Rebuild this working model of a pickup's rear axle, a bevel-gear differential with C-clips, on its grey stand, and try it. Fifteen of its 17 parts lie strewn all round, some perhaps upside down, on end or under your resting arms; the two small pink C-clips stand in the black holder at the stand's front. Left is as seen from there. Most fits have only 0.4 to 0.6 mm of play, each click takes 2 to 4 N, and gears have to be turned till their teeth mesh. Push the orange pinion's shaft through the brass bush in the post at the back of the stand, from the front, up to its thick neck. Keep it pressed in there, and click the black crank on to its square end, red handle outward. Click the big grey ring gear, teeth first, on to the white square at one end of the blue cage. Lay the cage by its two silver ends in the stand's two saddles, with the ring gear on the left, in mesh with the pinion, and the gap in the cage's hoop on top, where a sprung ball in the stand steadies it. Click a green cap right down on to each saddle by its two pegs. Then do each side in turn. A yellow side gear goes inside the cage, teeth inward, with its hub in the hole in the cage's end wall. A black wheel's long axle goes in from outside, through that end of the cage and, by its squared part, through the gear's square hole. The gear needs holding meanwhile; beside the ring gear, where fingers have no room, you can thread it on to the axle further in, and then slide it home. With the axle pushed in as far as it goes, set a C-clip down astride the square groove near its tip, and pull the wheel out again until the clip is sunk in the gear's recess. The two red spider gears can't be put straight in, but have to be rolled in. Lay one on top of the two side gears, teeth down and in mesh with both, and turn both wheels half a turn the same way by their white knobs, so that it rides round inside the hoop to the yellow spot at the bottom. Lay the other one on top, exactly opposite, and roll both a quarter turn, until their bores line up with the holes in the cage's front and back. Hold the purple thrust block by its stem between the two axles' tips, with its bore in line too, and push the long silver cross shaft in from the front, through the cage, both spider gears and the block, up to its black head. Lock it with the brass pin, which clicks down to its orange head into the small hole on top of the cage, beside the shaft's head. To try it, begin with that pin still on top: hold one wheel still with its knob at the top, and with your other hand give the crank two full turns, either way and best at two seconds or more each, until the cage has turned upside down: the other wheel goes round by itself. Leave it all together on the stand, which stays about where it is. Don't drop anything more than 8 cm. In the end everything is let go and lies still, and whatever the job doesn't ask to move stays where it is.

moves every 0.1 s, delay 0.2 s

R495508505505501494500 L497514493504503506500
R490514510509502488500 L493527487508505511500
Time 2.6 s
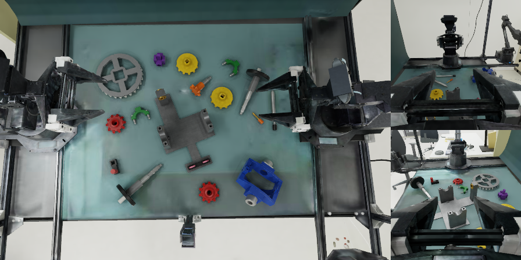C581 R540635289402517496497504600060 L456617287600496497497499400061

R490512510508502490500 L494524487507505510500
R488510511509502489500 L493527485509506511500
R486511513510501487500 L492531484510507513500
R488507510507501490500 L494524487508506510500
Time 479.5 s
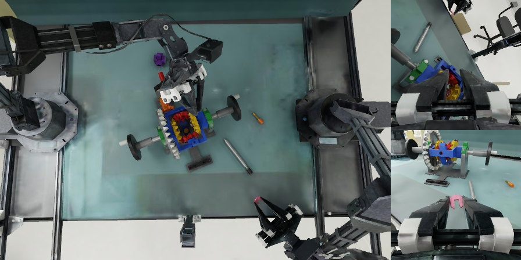C581 R550681226437503578578500563022 L504648286538554425454440434018

L501502497
L501502497
L501502497
L500503497
L500503499
L500502500
hold
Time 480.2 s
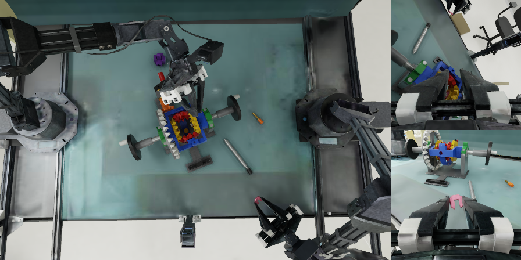C581 R550681226437503578578500563022 L504648285537553424454440435018

hold
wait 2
L510489488498494503500
L519476474496489506500
L525476464495488507500
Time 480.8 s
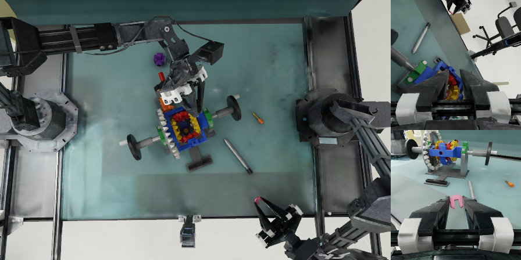C581 R550681226437503578578500563022 L505648285538554425457438434018

L525480461495489506500
L521484468496490504500
L521490472496489504500
L524494471496487505500
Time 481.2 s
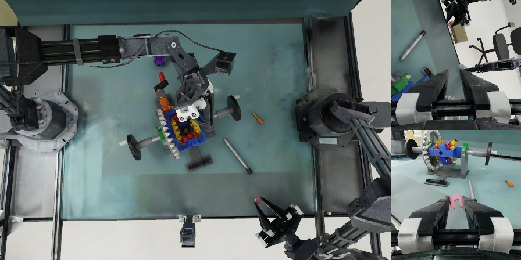C581 R550681226437503578578500563022 L514643272544553427474430434018

L522497473496489505500
L522498471497490506500
L523499470496489507500
L522498473497489505500
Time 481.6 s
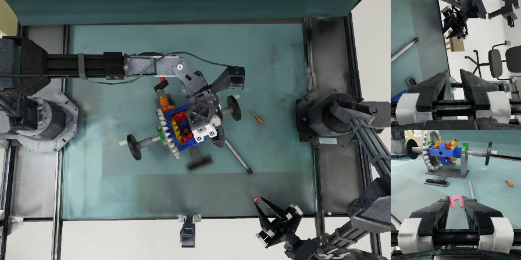C581 R550681226437503578578500563022 L521642262550552431491424436018

L522498471497489505500
L524497470497488505500
L521497473498490504500
L521503473498490504500
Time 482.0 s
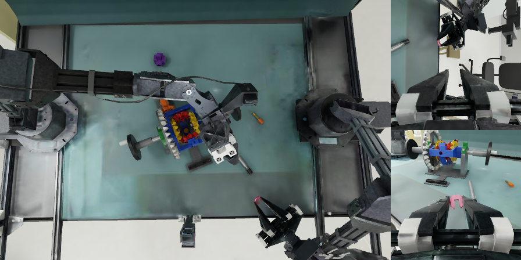C581 R550681226437503578578500563022 L530642250555554436510420441018

L522509473497489505500
L519510477498491504500
L516516480499493502500
L515523484499493501500
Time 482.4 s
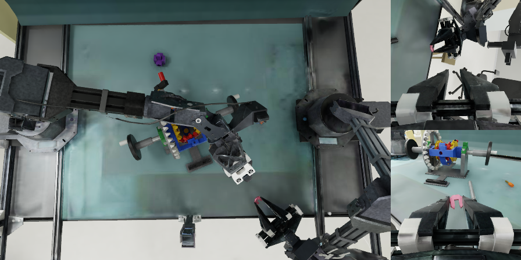C581 R550681226437503578578500563022 L536647240558555440524418447018

L515526486499493501500
L512529489499494501500
L509530490499496500500
L508531492499496500500
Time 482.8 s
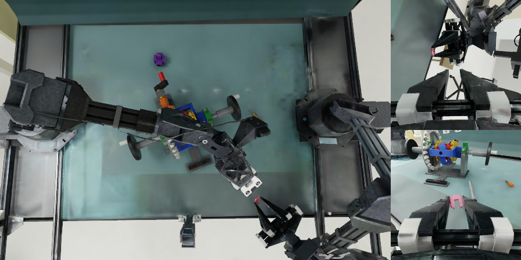C581 R550681226437503578578500563022 L540657236560556443530418451018

L504523496
L502520498
L501517499
L500518499502500500500
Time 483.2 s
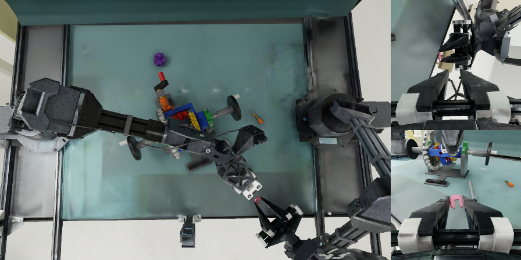C581 R550681226437503578578500563022 L542666233562555444532417454018

L500516499
L499513499
L499511499
L499509499501500500500
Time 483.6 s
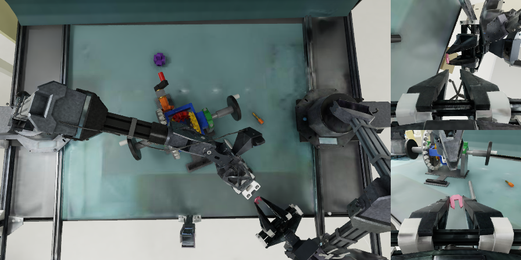C581 R550681226437503578578500563022 L543672233562556445533418454018

L499508499
L499508499
L499507500
L498505499
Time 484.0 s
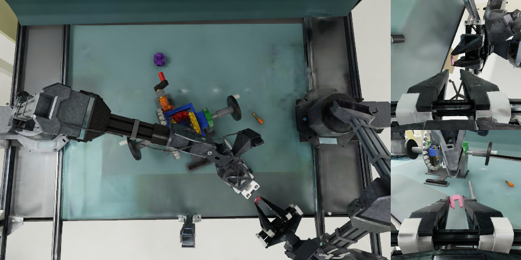C581 R550681226437503578578500563022 L543675233562556445534418455018

L498502500
hold
hold
hold
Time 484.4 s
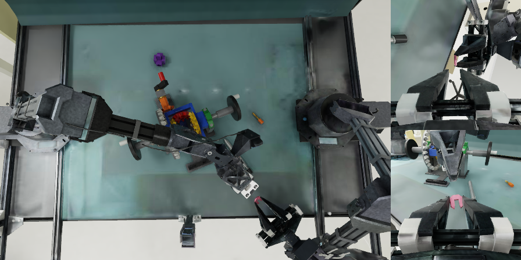C581 R550681226437503578578500563022 L543676233562556445534417455018

L499498500
L499497499
L499497500
L500497501
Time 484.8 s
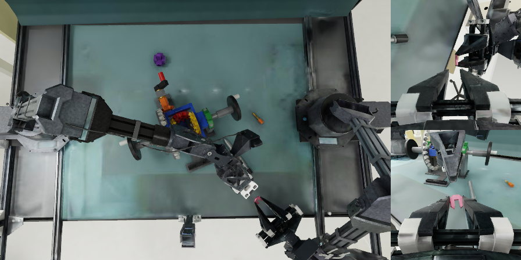C581 R550681226437503578578500563022 L543677233562556445534418454018

L500496500
L500495500
L500496500
L501495500
L501495500
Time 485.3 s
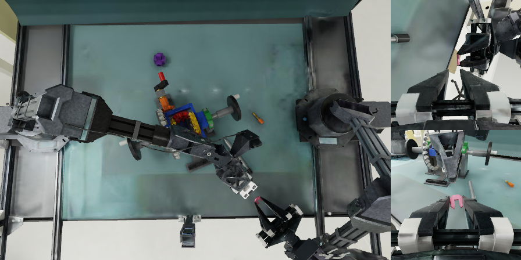C581 R550681226437503578578500563022 L543678233561557445534418453018

L501494500
L500495500
L501495500
hold
hold
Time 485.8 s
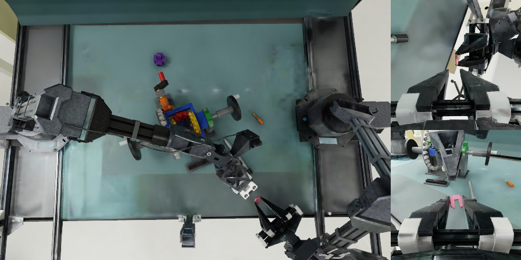C581 R550681226437503578578500563022 L543676233562556445533418453018

hold
R500499499501501500504 L504503497
R500500500501501500490 L508505494
R500500499500500500493 L509508492
R499501499500500499493 L508517492
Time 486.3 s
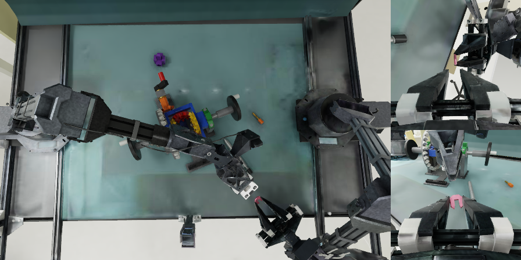C581 R550680226437502578578500563022 L544674232563555445532417454018

R500501499500500499493 L505518494
L505518496
L505517495
L505516496
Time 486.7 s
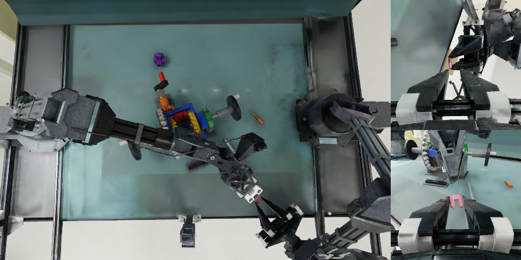C581 R550680226437502578578500563022 L546675230563555445532417454018

L504517495
L504518494
L504517496
L503514497
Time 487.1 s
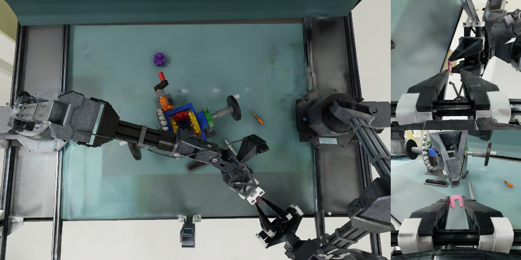C581 R550681226437502578578499563022 L548677229563555445532417454018

L501513498
L500513499
L500514499
L500512499
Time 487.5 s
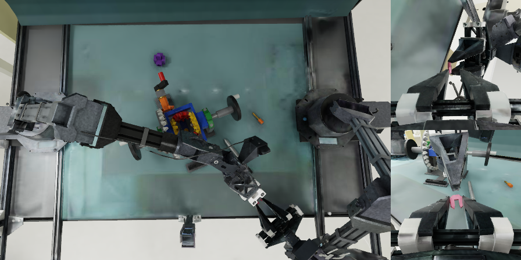C581 R550681226437503578578499563022 L548677228563555445532417454018

L500510499
L500505499
L501502500
hold
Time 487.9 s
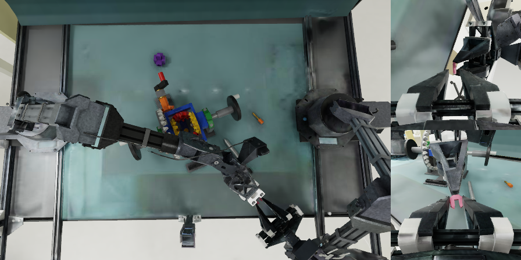C581 R550681226437503578578499563022 L548680228562556445533418453018

hold
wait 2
L501502499
L502503497
L502504496
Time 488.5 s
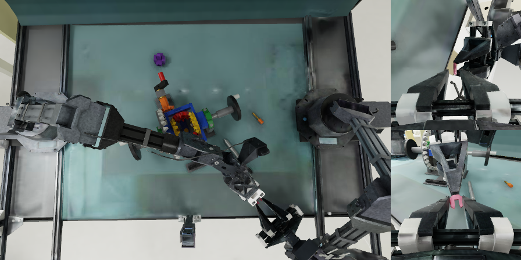C581 R550681226437503578578499563022 L549681228562556445533418454018

L502503497
L503502497
L503501498
L502501498
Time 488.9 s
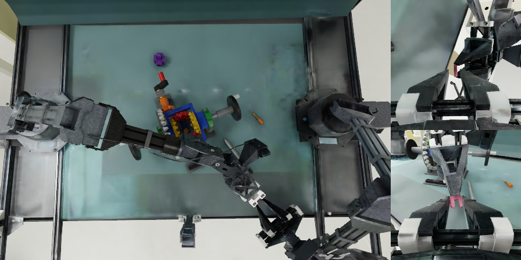C581 R550681226437503578578499563022 L550682227562556445533418454018

hold
hold
hold
hold
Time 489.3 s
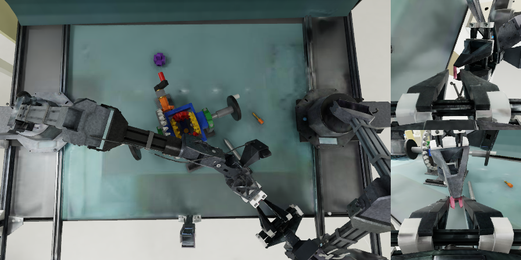C581 R550681226437502578578499563022 L550682227562556445533418454018

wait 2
L499500500
L499499501
L499498501
L499499501
L498499500
L499499501
L498499501
L499498501
L499497501
L501494500500500499493
L501494499500500499493
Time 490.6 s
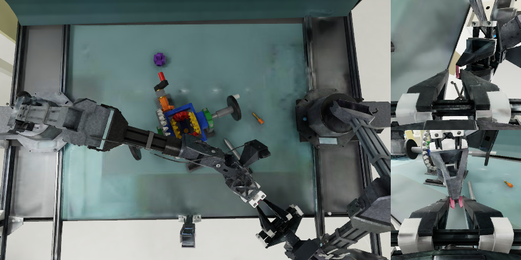C581 R550681226437502578578499563022 L550683226561557445534418453017

L501495501500500499495
L500497500
L500497500
L501498502
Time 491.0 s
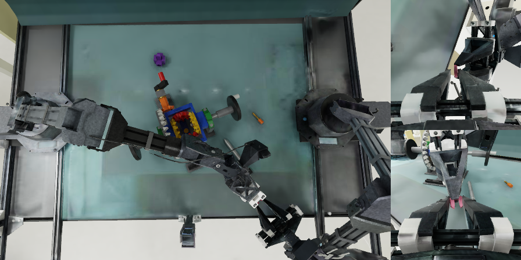C581 R550681226437502578578499563022 L550682226561557445534418453011

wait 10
L500499499500500500489
L500499500500500500489
hold
hold
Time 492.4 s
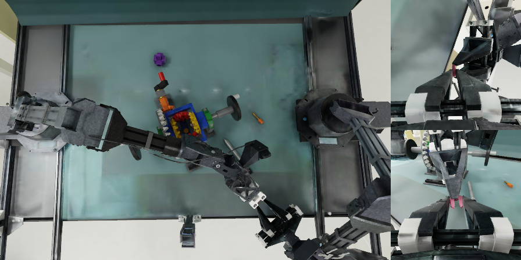C581 R550681226438502578578499562022 L550682226562556445533418453004

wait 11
R500500499500500500514
R500501499500500500509
R500500500500500500505
R498500502
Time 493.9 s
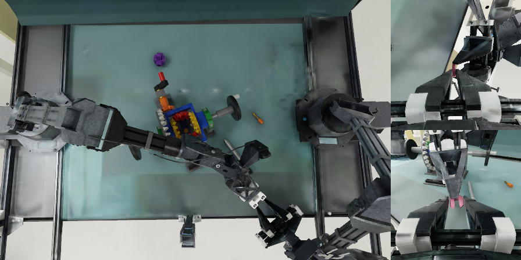C581 R551681226437503578578499563031 L549682226561557445533418453004

R498501502
R498500502
R498500502
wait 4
L497497503
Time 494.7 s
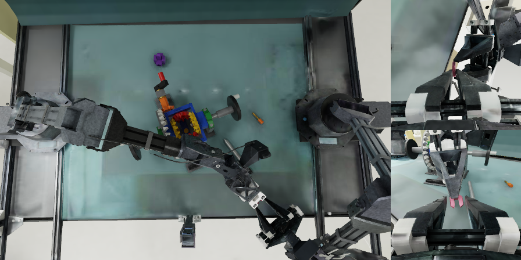C581 R550681226437502578578499563031 L549682226561557445533418453004

L493494506
L491491509
L490489509
L493494506
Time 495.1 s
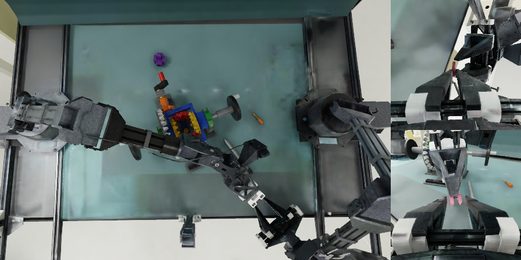C581 R550681226437502578578499563031 L548680228561557445534418453004

L496497502
L498501500
L498500499
L498501499
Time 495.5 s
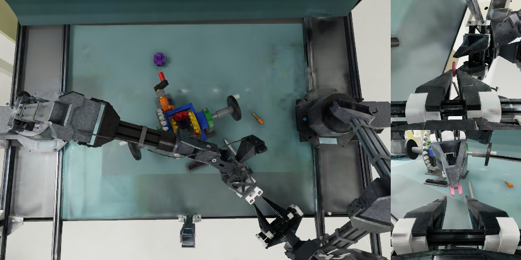C581 R550681226437502578578500563031 L547679229562556445534418454004

L498501499
L499499499
hold
hold
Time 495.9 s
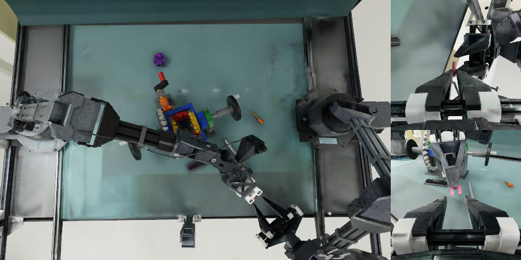C581 R550681226437502578578499563031 L546679229562556445534418453004

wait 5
R504482500 L491483507501501500496
R507464500 L483466513502503500496
R508461499500500496500 L483456516505507499496
R508466497500500492500 L487458519508510499496
R507478497500499492500 L491474516507508500496
R508484503500500489500 L490478516508510500496
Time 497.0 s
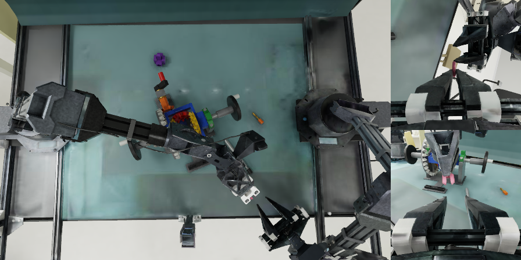C581 R552672226438504579578494562031 L540666233557559443528421446004

R509487509500500484500 L488478517509514499496
R509487514500500481500 L486477519511517498496
R509489516500500479500 L485479522512518498496
R509489518500500479500 L485485523512518498496
